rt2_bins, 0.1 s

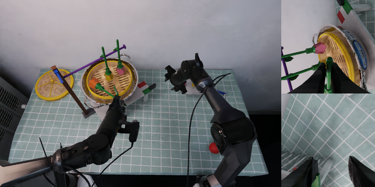R 430 -157 165, 28 20 -94, -76 -55 -34, 43. L 258 62 290, 85 -14 -51, -49 16 -86, 7. Camera -17 -15 849, 50 1 -87, 1 -100 0

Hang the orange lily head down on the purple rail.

0 128 128 128 128 128 128 144 130 131 132 120 130 135 255
